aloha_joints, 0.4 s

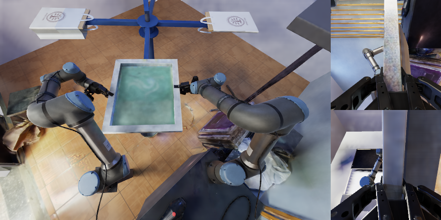R joints -75 -119 -95 -142 199 273, 569 -114 906, 7 100 2, 0 2 -100, 36. L joints -65 -135 -67 -160 56 -90, 521 323 906, -52 -86 2, -1 -2 -100, 36. Camera 70 2 1654, 40 -4 -91, -5 -100 2
[-1.132, -2.356, -1.167, -2.788, 0.985, -1.574, 0.42, -1.309, -2.072, -1.661, -2.479, 3.476, 4.768, 0.42]

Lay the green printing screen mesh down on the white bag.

[-1.128, -2.358, -1.174, -2.789, 0.983, -1.576, 0.96, -1.308, -2.069, -1.669, -2.463, 3.482, 4.779, 0.96]
